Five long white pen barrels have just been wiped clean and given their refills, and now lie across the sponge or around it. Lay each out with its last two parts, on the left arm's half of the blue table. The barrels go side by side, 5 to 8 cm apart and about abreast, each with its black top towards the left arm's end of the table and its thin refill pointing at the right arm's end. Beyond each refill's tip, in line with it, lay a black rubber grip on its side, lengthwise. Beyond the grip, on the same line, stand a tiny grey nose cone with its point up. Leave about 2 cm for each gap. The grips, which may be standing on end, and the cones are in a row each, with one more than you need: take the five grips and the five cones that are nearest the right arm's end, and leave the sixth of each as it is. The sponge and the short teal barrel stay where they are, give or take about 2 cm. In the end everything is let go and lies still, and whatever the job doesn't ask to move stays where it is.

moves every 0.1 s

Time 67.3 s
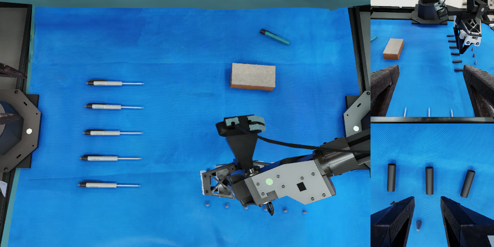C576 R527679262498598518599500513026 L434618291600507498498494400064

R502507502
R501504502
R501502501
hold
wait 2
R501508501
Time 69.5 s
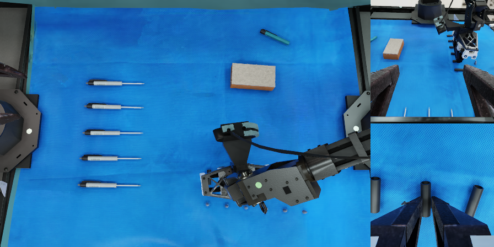C576 R528691262499598519599498514008 L434618291600507498498494400064

R499499500500500500492
R500499500500500500492
R500494501
R500488500
R499482499
R497477498
R495477497
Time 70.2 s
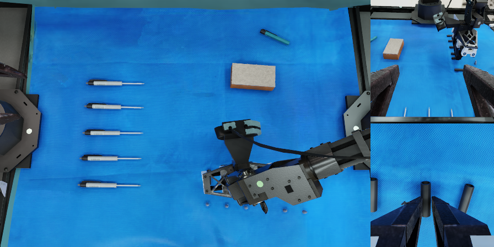C576 R529689263502598520599495513008 L434618291600507498498494400064

R495482497
R495487497
R495490497
R495490497
R495491497
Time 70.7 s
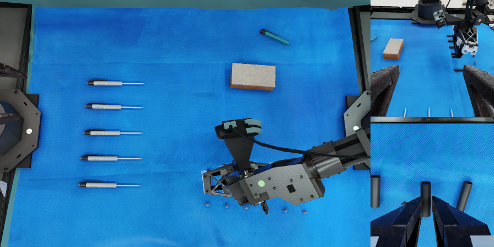C576 R529686263502598520599496513008 L434618291600507498498494400064

R496491497
R497493498
R499496498
R499498498
R499499499
